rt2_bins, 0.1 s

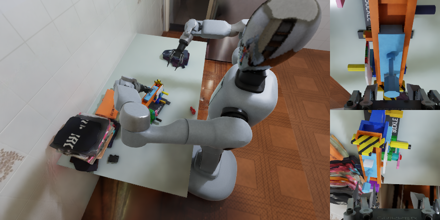R 409 -261 333, 16 79 -59, -99 9 -15, 58. L 503 -87 256, -8 -70 -71, 99 -11 0, 46. Camera 134 540 1041, 21 -53 -82, -93 -38 0

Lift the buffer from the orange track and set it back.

0 128 128 128 128 128 128 107 127 119 127 128 128 128 136
